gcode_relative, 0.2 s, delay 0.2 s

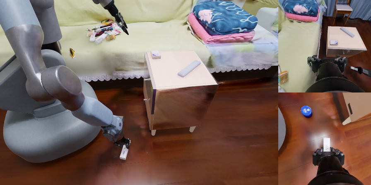R 234 -402 -358, 18 0 -98, 77 -62 14, 34. L 471 38 178, 50 -17 -85, -33 -95 0, 102. Camera 116 -845 543, 32 66 -68, 90 -44 -1

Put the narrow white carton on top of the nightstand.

T1 G91 G1 X14.6 Y9.9 Z44.1 A0.0 B0.7 C2.3 S0.0
T2 G91 G1 X0.0 Y0.0 Z0.0 A0.0 B0.0 C0.0 S102.9
